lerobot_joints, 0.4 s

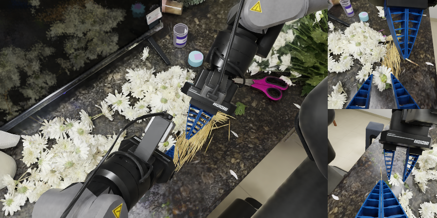R joints 92 -147 -103 -115 35 -48 10, 269 18 133, -26 77 -57, 90 41 14, 1. L joints 72 123 73 -139 -58 -20 -56, 295 72 101, 22 -72 -66, -96 -29 0, 35. Camera 144 200 675, 35 -29 -89, -65 -76 0
{"right_j1.pos": 92.1, "right_j2.pos": -146.6, "right_j3.pos": -103.4, "right_j4.pos": -114.9, "right_j5.pos": 34.7, "right_j6.pos": -48.0, "right_j7.pos": 10.4, "right_grip.pos": 1, "left_j1.pos": 71.6, "left_j2.pos": 123.1, "left_j3.pos": 72.5, "left_j4.pos": -139.1, "left_j5.pos": -57.7, "left_j6.pos": -19.7, "left_j7.pos": -56.3, "left_grip.pos": 34}

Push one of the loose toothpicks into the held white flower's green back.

{"right_j1.pos": 100.8, "right_j2.pos": -146.8, "right_j3.pos": -104.4, "right_j4.pos": -111.3, "right_j5.pos": 17.7, "right_j6.pos": -44.9, "right_j7.pos": -6.1, "right_grip.pos": 0, "left_j1.pos": 72.0, "left_j2.pos": 122.8, "left_j3.pos": 72.7, "left_j4.pos": -139.3, "left_j5.pos": -57.3, "left_j6.pos": -19.5, "left_j7.pos": -55.9, "left_grip.pos": 32}
